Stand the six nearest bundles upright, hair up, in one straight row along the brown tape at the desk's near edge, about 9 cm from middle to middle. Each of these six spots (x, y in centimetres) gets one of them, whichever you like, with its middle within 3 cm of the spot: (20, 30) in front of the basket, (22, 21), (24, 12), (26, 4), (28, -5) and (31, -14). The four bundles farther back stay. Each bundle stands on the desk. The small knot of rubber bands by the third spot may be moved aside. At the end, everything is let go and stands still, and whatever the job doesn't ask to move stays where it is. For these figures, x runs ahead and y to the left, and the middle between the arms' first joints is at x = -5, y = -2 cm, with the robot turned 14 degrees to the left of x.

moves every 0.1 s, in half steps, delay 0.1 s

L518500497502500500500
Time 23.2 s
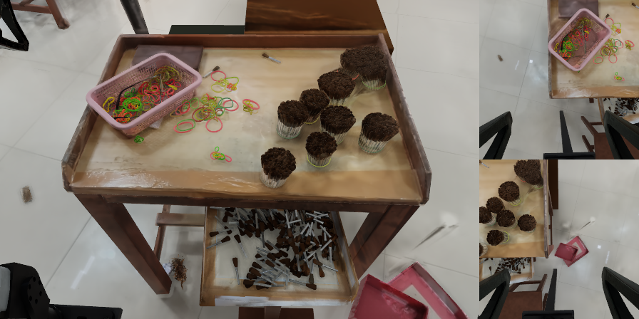C552 R590561338506587550600497495099 L410564346507586550600496494098

L537498492506502501500
L580514496506508501500
L609524498506512501500
L632540502504518499494
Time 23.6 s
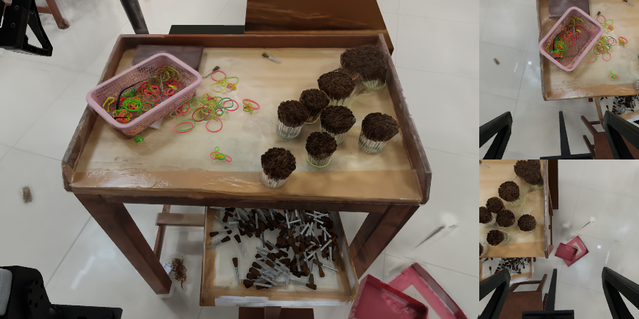C552 R590561338506587550600497495099 L420566347510586550599496486098

L637554508500518500494
L641560509498524500500
L645564510494528501500
L648562514496534503500
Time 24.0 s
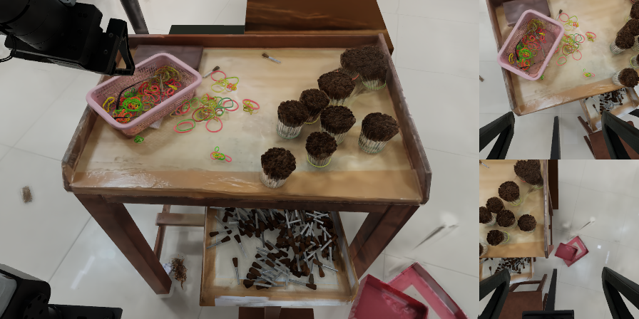C552 R590561338506587550600497495099 L447575349521585548594496467093

L652554513500538502500
L653544511502542500500
L655540511502544500500
L658538514504546499500
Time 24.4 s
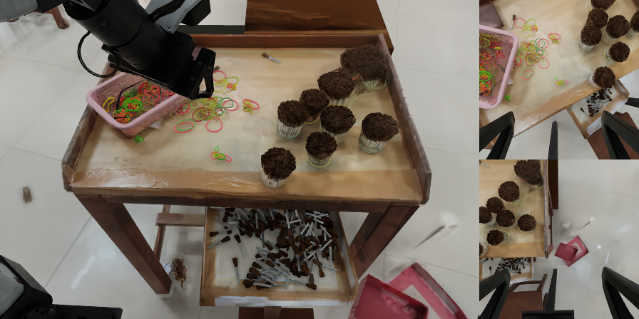C552 R590561338506587550600497495099 L473585351530586541584496446093

L664530516508548497500
L666530513505550495500
L668534511503550495500
L668542511503548495500
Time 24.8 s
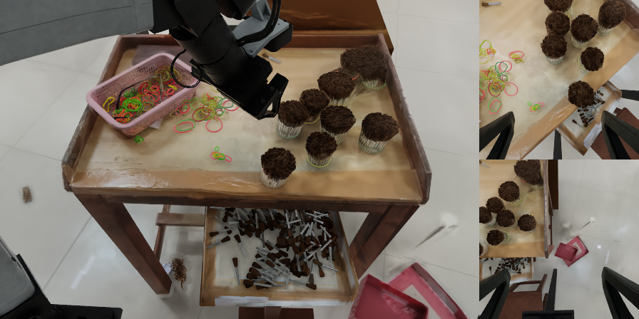C552 R590561338506587550600497495099 L500596353538587532569497428093

L667548507505546495500
L651560505505540495500
L634570506505536493500
L580574504502522498500
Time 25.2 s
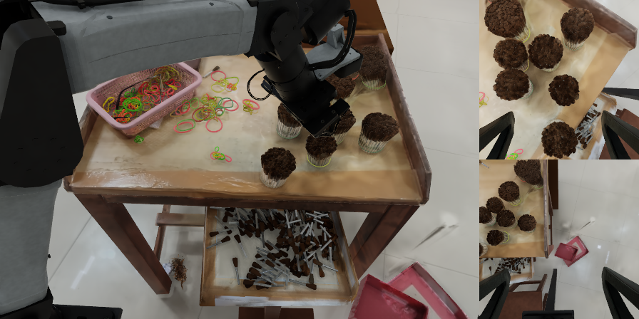C552 R590561338506587550600497495099 L525608355544587524552497415093

L535572503498514502500
L512538500498508500500
L506518499
L503512495
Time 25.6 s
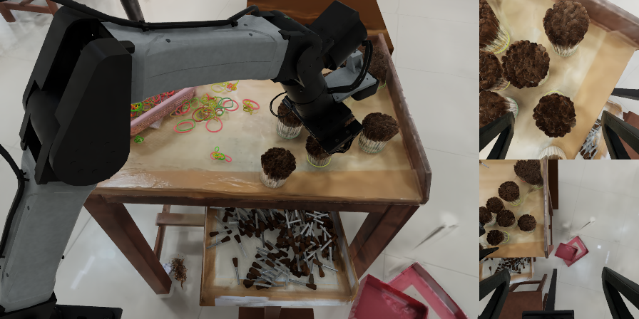C552 R590561338506587550600497495099 L532618355545587521547497412093

L503512495
L503512495
L503512495
L503510495
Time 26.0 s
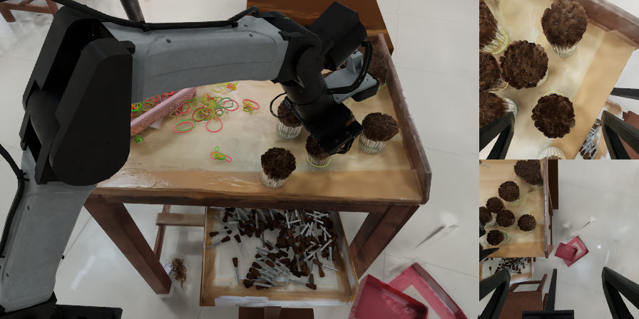C552 R590561338506587550600497495099 L532618355546587520546497411093

L502510498
L502508500
L500504500
hold
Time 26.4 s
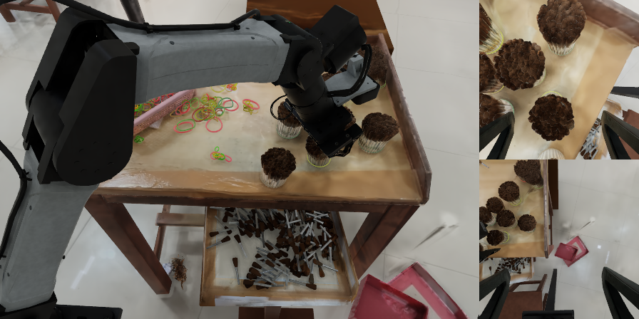C552 R590561338506587550600497495099 L533620355546587519544496410093

hold
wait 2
L485486510504498497500
L468476519505496495500
L468512515504496497500
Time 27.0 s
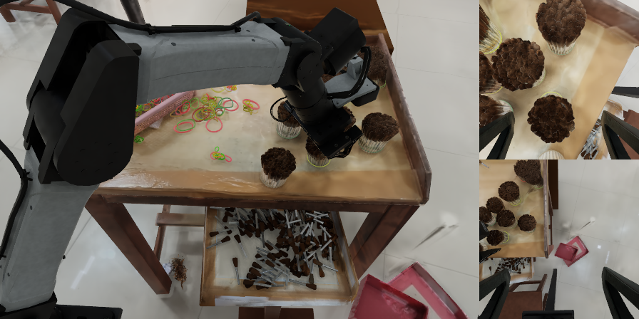C552 R590561338506587550600497495099 L532622355545587518544496410093

L474532516503496495500
L491544505
L501554496502502498500
L504532497
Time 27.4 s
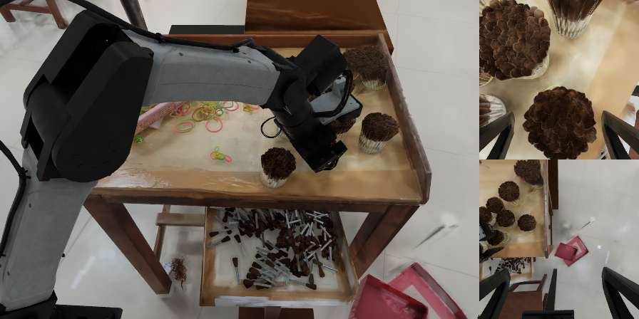C552 R590561338506587550600497495099 L529632356546587520545496411093

L501520496
L500510498
hold
hold
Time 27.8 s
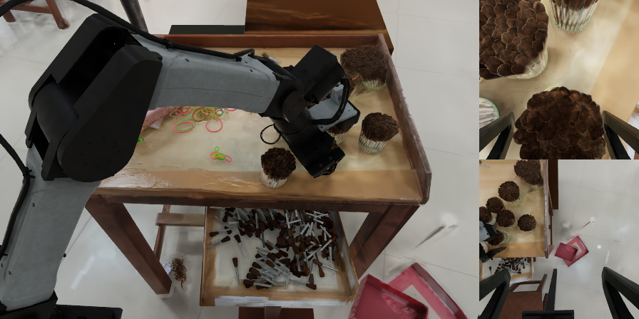C552 R590561338506587550600497495099 L529635356546587519545496411093

hold
L500500500500500500460
L500500500500500500460
L502498500500500500463
L500498502500500500479
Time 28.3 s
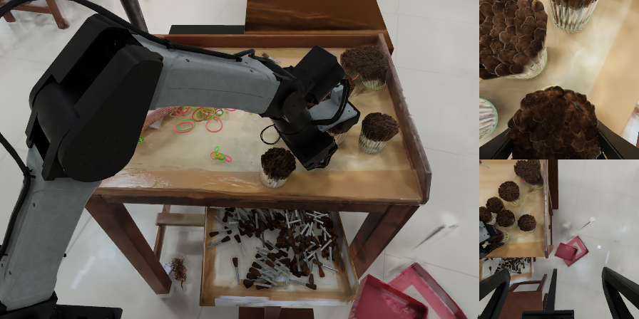C552 R590561338506587550600497495099 L529635356546587519545496411052

L500498502500500500484
L500498502500500500484
L500498500500500500484
R491512507500498500500 L507458507503498495490
R484522517500496500500 L514418512507496493490
R463556534496474499500 L502384512507494493490
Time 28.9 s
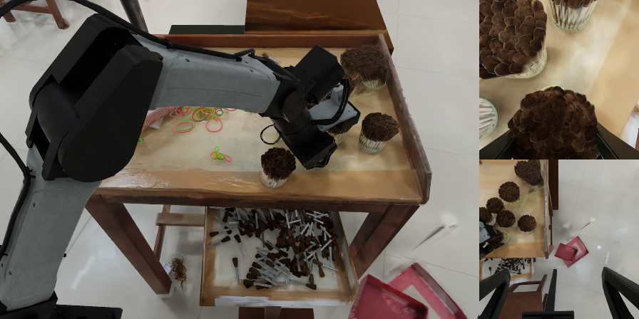C552 R590561339505586550600497496099 L529635355545588518545496411050

R449580548493456497500 L494354515509490491490
R440592558491434493500 L461348520508486489490
R435594563491418493500 L437342528514486484490
R433586563493406493500 L402364533516480483490
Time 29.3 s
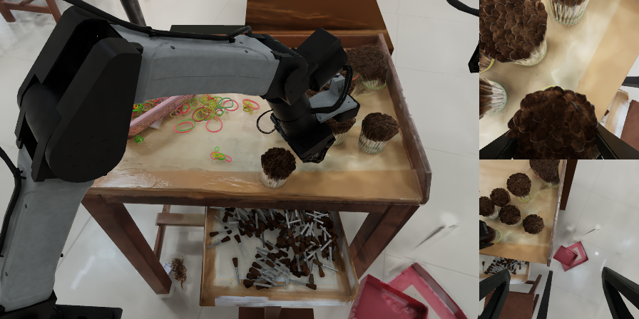C552 R583573348497588548598494517099 L525626354541590516546495411050

R430580561495400493500 L368404526510478488490
R432584559495396493500 L352446508507478493490
R432586557497396492500 L348462499507478493490
R434586561499394494500 L345464489507480493490
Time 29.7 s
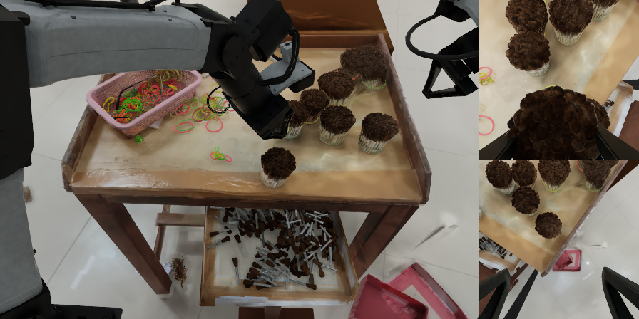C552 R572590358480592535580494560099 L503616357541588524557496418050

R433586565501394494500 L347458491509480493490
R440592560503404495500 L354464484511482492490
R445600551504414497500 L363476476511484492490
R467586525502440500500 L386510471509486493490
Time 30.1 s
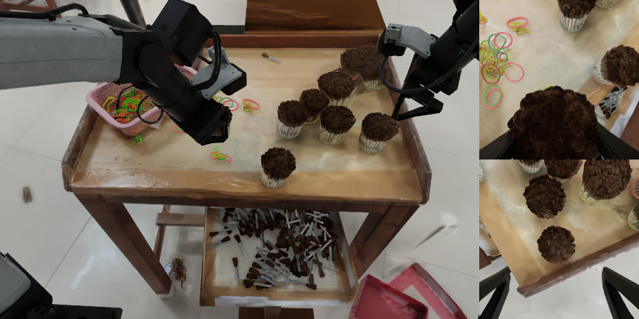C552 R562608366471594516542497591099 L477615354537588529567496426050

R483572505498464502500 L407538472507488495490
R491536495501482504500 L440566479504490497490
R490522489497490505500 L463580483500492498490
R491514491497494505500 L483564493500494498490
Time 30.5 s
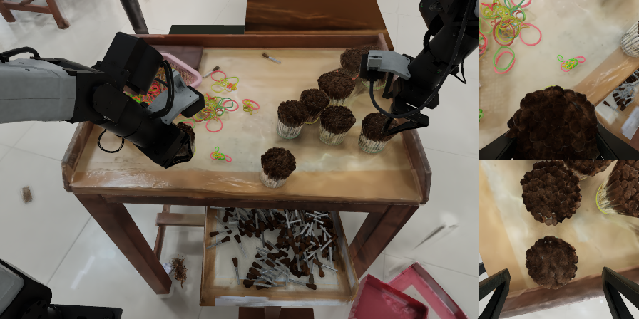C552 R560618368470595511525497597099 L463624351536587534572497431050

R491510495497494505500 L489558492496494501490
R491510493497496505500 L493536491496498501490
R491510495497496505500 L497518494500500498490
R493508495 L498504498
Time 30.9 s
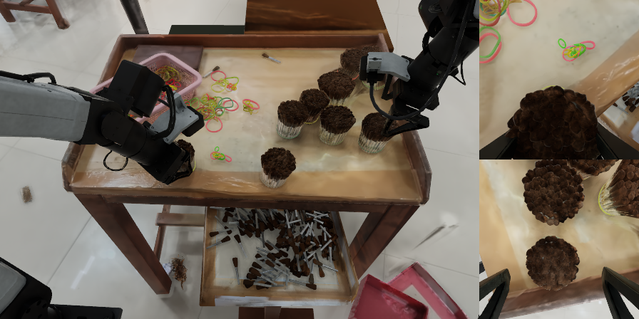C552 R560619368469595510523497597099 L461633349535587533572497431050

R493506495
R495504497 L498498498
R497502496
L498498498
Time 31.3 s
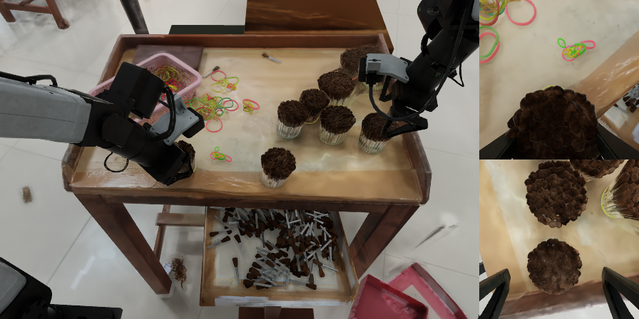C552 R559619367468594509522498597099 L462634349536587533572497431050

L498498498
L498496500
L498494502
L498492502
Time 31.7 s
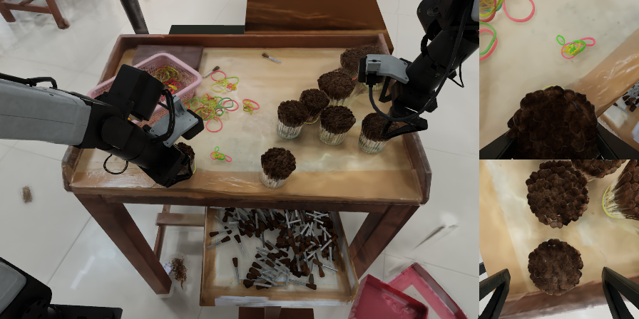C552 R559620367467594509522498598099 L461635349536587533572496431050

L500494502
L500492502
L500492502
L500492502
L500494502
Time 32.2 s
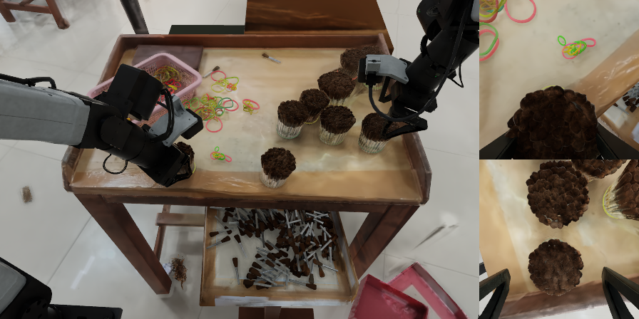C552 R559620367467594509522498598099 L461634349536587533572496431050

hold
hold
hold
R501528496 L500500500500500500540
R503554491 L500500500500500500540
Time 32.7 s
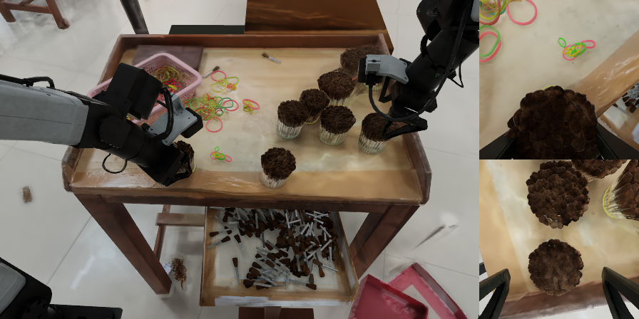C552 R559620367467594509522498598099 L461634349537587534572496431057

R503566493 L500500500500500500525
R502562500
R503540504
R502518502
